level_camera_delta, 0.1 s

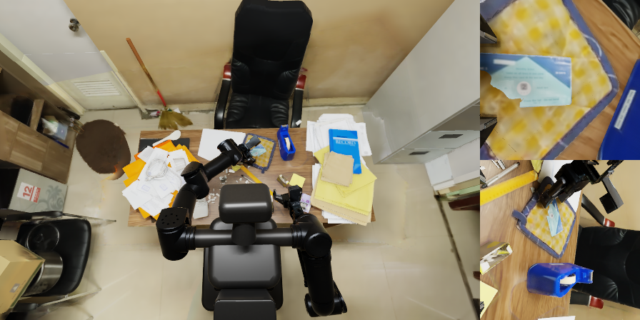R 231 1222 306, -15 56 82, 98 -2 19, 107. L 60 1366 540, 37 89 26, 57 0 -82, 76. Camera 1388, 0 94 35, 100 0 0

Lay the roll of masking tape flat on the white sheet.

R500499503500500500497 L500500500500500500501
